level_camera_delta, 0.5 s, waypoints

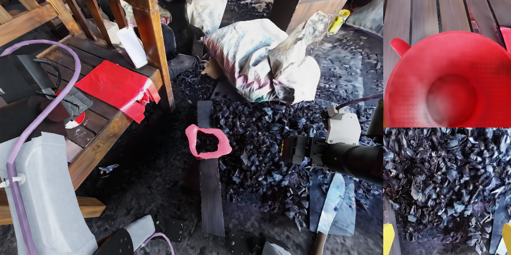R 278 381 125, 8 88 46, 98 0 -18, 93. L -397 321 237, -66 60 45, 57 1 82, 93. Camera 700, -6 88 47, 100 7 0

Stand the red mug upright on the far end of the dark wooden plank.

L487507513501503501500
